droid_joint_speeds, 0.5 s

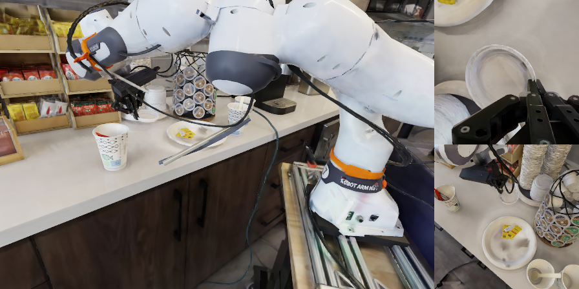R joints 34 68 -68 -81 45 111 -3, 675 -198 63, -14 -31 -94, 48 81 -33, 2. Camera 267 536 397, 12 -88 -47, -98 -18 9

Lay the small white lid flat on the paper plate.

[0.54, -0.24, -0.23, -0.95, 0.05, 0.36, -0.29, 1.00]
